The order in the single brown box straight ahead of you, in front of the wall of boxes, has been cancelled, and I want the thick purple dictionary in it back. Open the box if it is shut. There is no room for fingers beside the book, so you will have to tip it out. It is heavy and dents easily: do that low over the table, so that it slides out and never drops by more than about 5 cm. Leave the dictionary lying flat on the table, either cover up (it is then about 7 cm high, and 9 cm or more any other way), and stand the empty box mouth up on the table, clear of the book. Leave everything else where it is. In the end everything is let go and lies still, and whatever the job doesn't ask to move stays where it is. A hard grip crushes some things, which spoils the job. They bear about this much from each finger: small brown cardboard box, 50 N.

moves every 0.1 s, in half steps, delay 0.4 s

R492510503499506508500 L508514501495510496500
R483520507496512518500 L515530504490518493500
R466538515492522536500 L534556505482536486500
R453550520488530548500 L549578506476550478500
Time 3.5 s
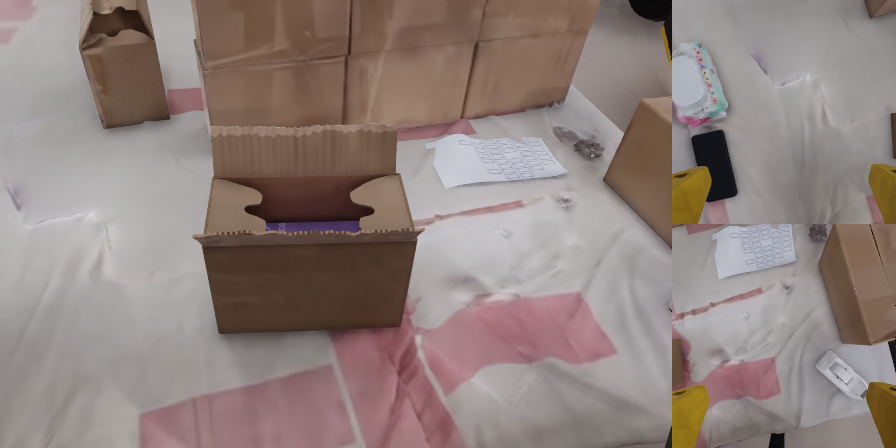C543 R586553353499589546600501501095 L409555349498590544600500505095

R441558524485536558493 L561584505476560471500
R435558526483540562493 L566580502480564465500
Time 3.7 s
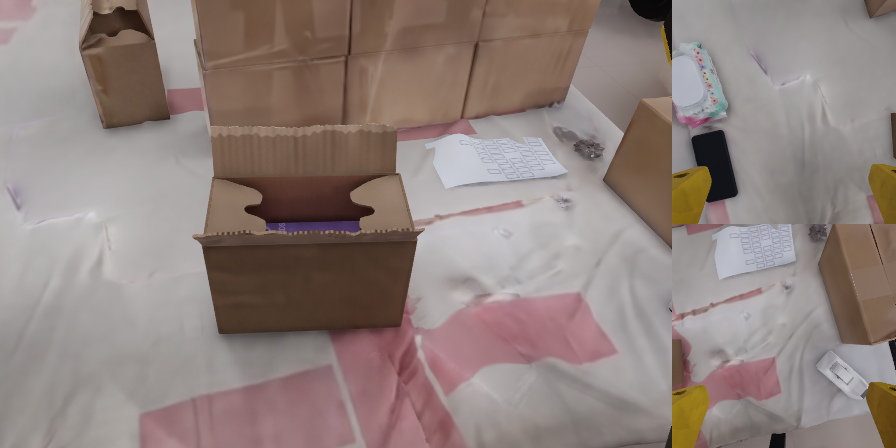C543 R586554353499589546600502500095 L409555349498590543600500503095

R429554525482542563492 L570572498486564461494
R428552523480544564500 L571566492488562457494
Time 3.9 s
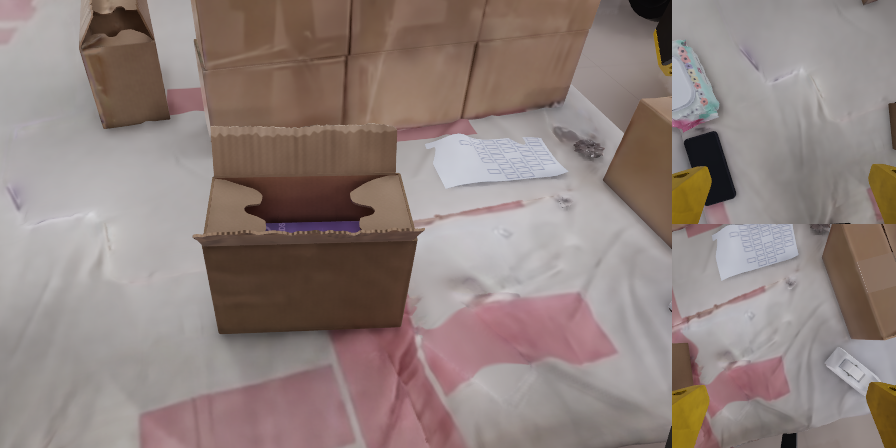C543 R585557353495590544599509494095 L411560349504592538600497496095

R425552520477544564494 L573558491493560453495
R425552516474544563500 L575554490495556449500
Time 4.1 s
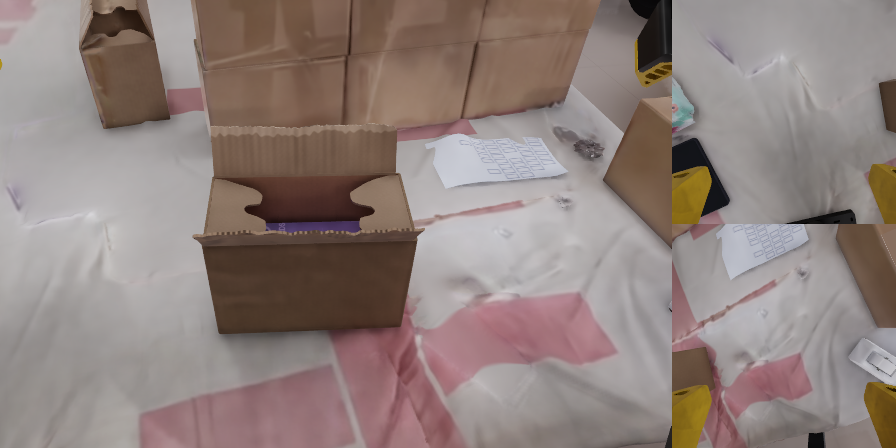C543 R581562355487591540597520484090 L415567350515594530598490483095

R425552513470544561493 L575550487498552447500
R424550511468542561495 L575544487499550444500
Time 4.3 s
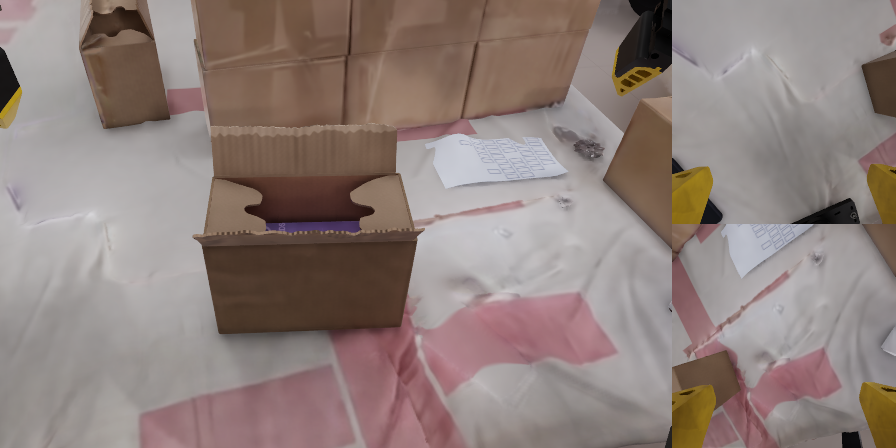C543 R576569356477590537589535470085 L420575349530593519592478466089

R423552507465542558493 L576538489502544442494
R421552503463542557495 L576534489505540439494
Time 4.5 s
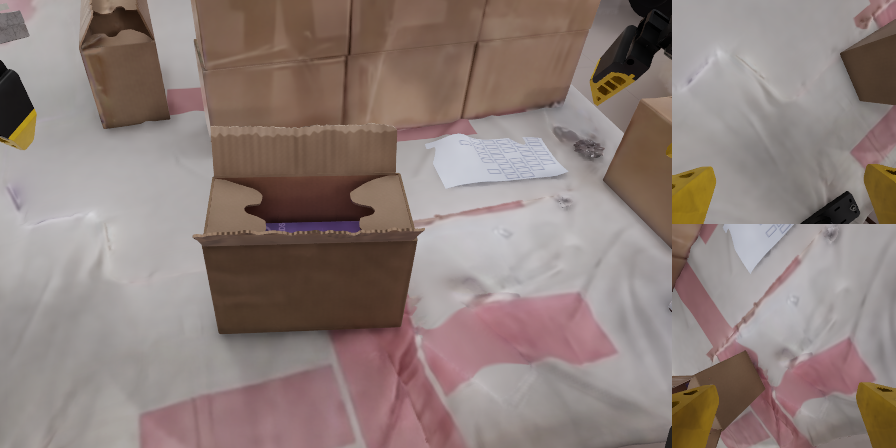C543 R572572357470589535581542460082 L423579349538591514586470458089

R419554497459540555493 L579532487506536436495
R418556496456540555500 L581530488507532435500
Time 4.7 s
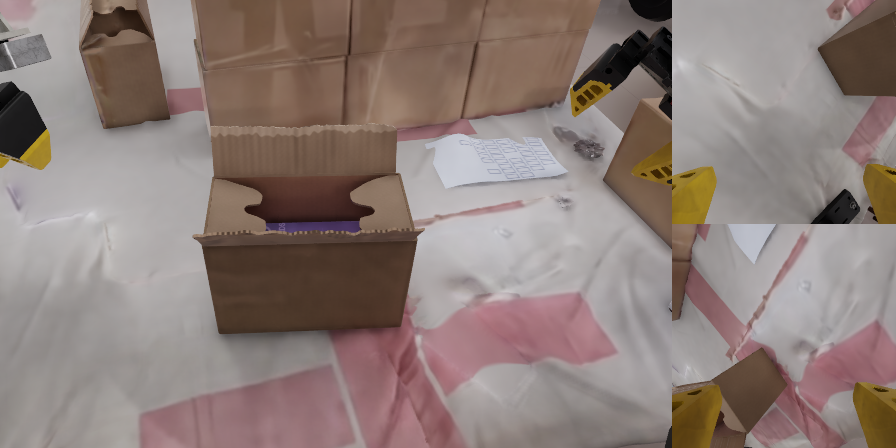C543 R566579358460586531567550446076 L428586348552585505574458447088

R414560491453540551500 L583532491509526434500
R411566486451538551500 L583532491508522432500
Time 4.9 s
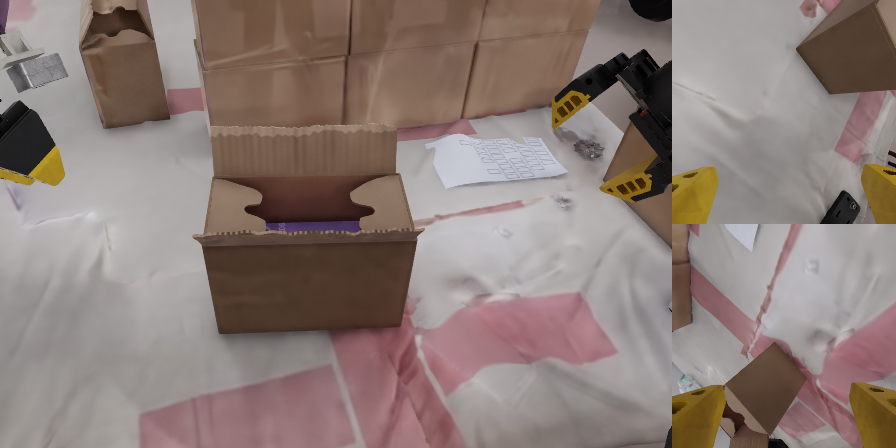C543 R561584358452584527554552434072 L432590348563578498562449441083

R401574476451536548500 L593544491508518432500
R394584471451534545500 L598554492505516432500
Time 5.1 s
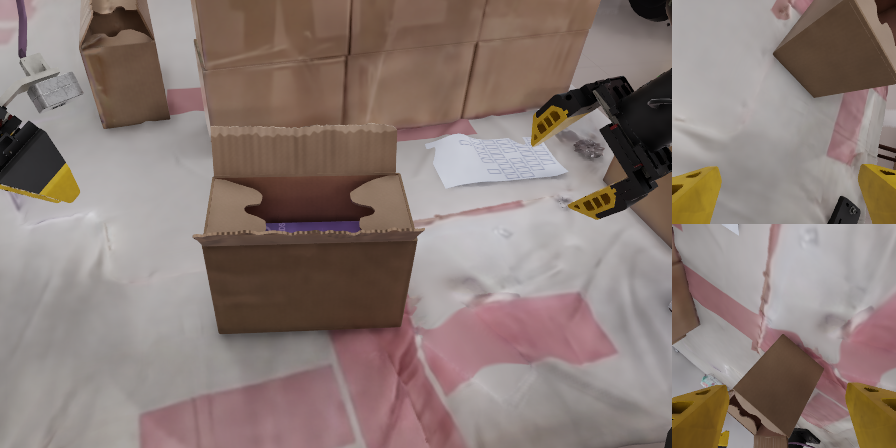C543 R556589357445580523541550424068 L437594347572569492549441436081

R404570474464526536500 L590552491501512444500
R419552485477520527500 L575544494501508457500
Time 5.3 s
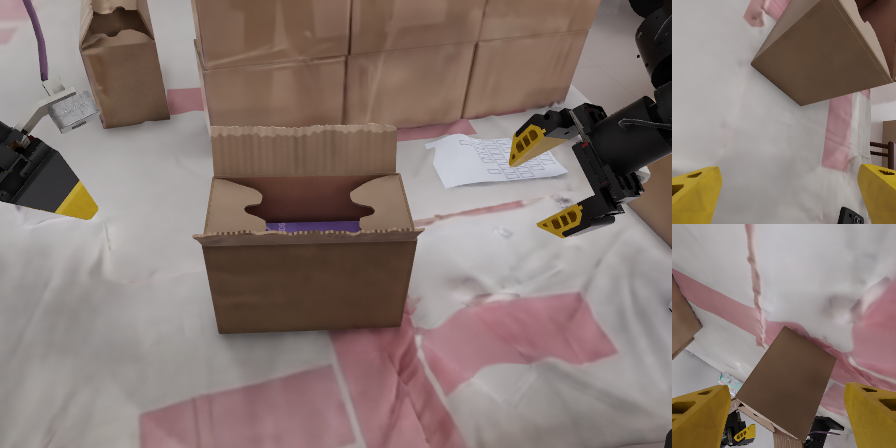C543 R551594356440578520532546417068 L441598346578561488539437433081

R449516505491514519500 L547514500503500470500
R469498512499508513500 L525494504503496480500
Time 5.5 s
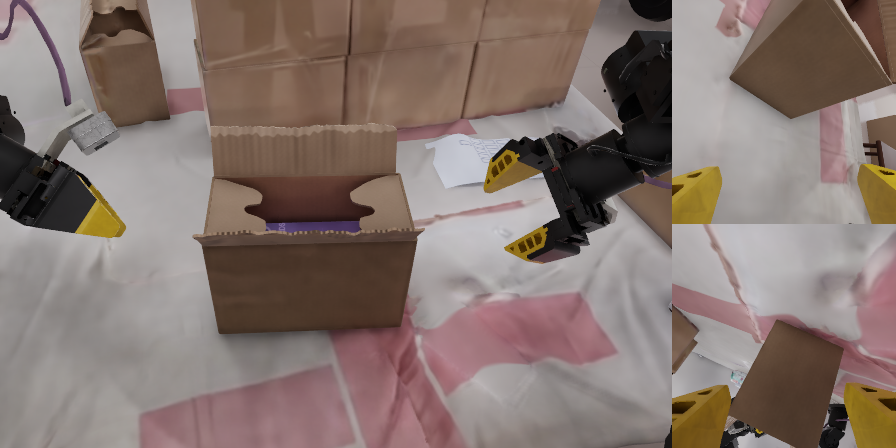C543 R544602352434574515520537409068 L448604345585549483525432431081

R485492511500504510500 L512484503498494487500
R490496503498502507500 L509484499495494489500
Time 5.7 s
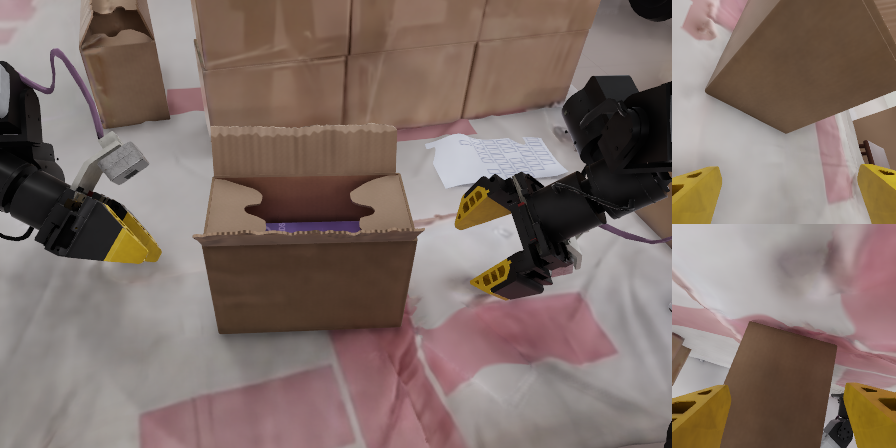C543 R536611348430570511511526404068 L456612343590537476511429431081

R491498494496500505500 L508484497491494491500
R491500491495498506500 L505484496491494491500
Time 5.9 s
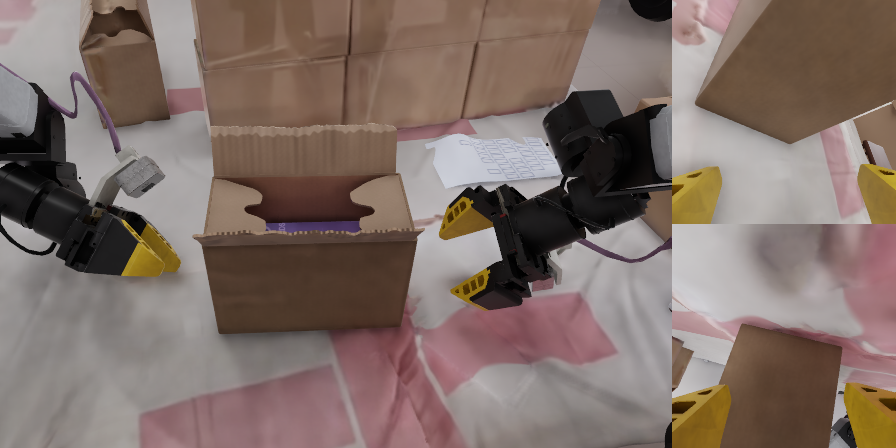C543 R533611349428568514508527404068 L458613343591534476507431428081

R493502490495498504500 L505486496490496493500
R496502491 L504488495491498494500
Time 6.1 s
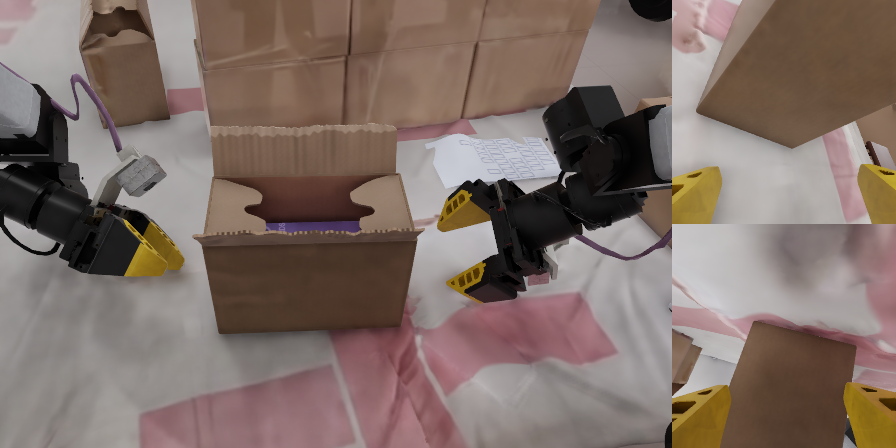C543 R533610351428567515506528404068 L458613344591533477507432427081

R497502492 L502494493492498496500
R499500496 L500498497
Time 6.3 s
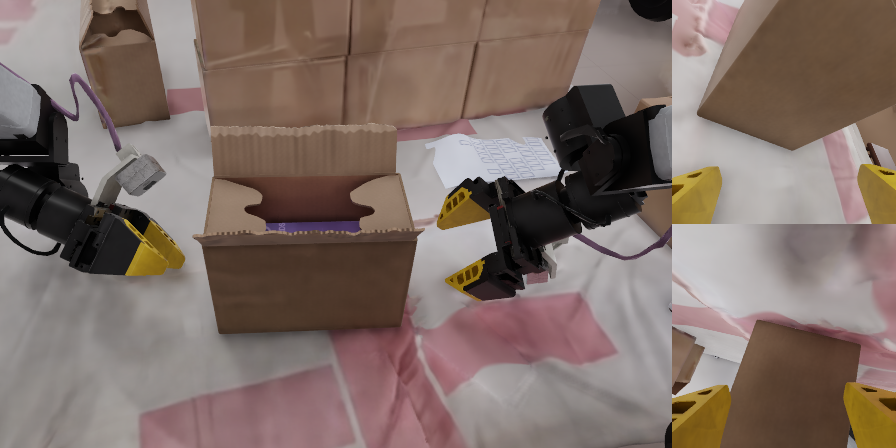C543 R533610351427567515505528404068 L459612344592532478506432427081

hold
hold
